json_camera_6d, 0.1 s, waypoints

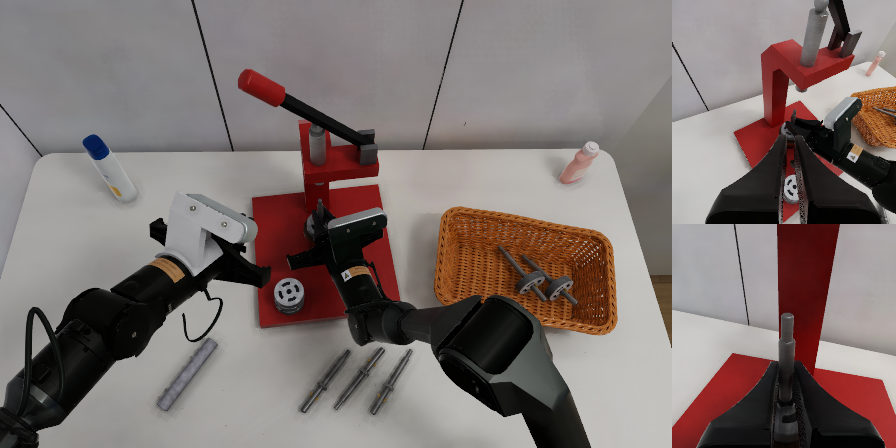R -26 -14 930, -37 -71 60, 93 -32 19, 10. L -121 1 700, 44 -44 78, 88 36 -29, 5. Camera 927, 0 -47 -88
{"right": {"position": [-0.026, -0.014, 0.930], "rotation": [-0.056, -0.623, -0.780, 0.927, -0.323, 0.191], "gripper": 0.010}, "left": {"position": [-0.121, 0.001, 0.700], "rotation": [0.156, -0.823, -0.545, 0.884, 0.363, -0.295], "gripper": 0.005}}

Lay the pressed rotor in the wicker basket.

{"right": {"position": [-0.026, -0.037, 0.886], "rotation": [-0.055, -0.621, -0.782, 0.929, -0.319, 0.188], "gripper": 0.000}, "left": {"position": [-0.091, 0.042, 0.735], "rotation": [0.265, -0.913, -0.310, 0.859, 0.369, -0.354], "gripper": 0.011}}
